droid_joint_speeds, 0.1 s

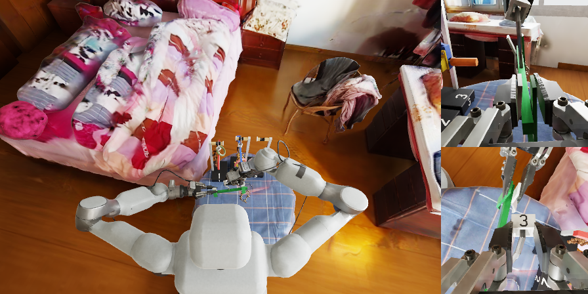R joints 31 35 -56 115 36 -30 -60, 382 -16 342, 4 54 -84, 91 32 25, 22. L joints -20 -26 95 -103 -76 -34 41, 367 39 275, 10 -99 -11, -99 -11 10, 17. Camera -100 -13 1442, 53 2 -84, 2 -100 -1

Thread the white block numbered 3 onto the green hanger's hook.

[0.00, 0.00, 0.00, 0.00, 0.00, 0.00, 0.00, 0.78, 0.00, 0.00, 0.00, 0.00, 0.00, 0.00, 0.00, 1.00]
